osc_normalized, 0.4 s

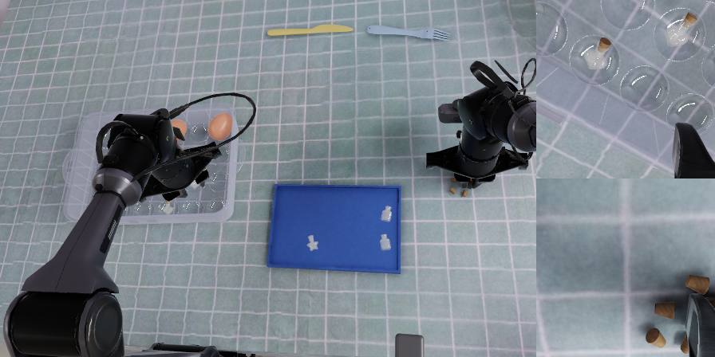R 319 -132 12, -3 -1 -100, -5 -100 1, 7. L 285 320 102, 10 8 -99, 53 -84 -1, 27. Camera -30 7 863, 38 21 -90, 6 -98 -21

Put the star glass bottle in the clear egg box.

[0.002, 0.001, 0.042, 0.000, 0.000, 0.000, 0.95, -0.115, -0.278, -0.001, -0.014, 0.002, -0.190, 0.47]
